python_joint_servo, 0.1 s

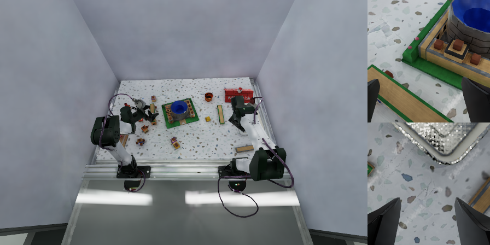R joints 6 68 55 -55 27 47, 245 -332 131, 37 -42 -83, -73 -68 1, 57. L joints 5 99 30 56 47 10, 393 216 95, 72 -68 -13, -68 -73 0, 86. Camera -208 -47 932, 51 5 -86, 1 -100 -5
right.servo_j([0.098, 1.192, 0.963, -0.967, 0.469, 0.815])
right.gripper.move(0.057)
left.servo_j([0.084, 1.732, 0.522, 0.972, 0.828, 0.171])
left.gripper.move(0.086)

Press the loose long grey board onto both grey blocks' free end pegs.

right.servo_j([-0.206, 1.045, 0.816, -1.029, 0.434, 0.910])
right.gripper.move(0.058)
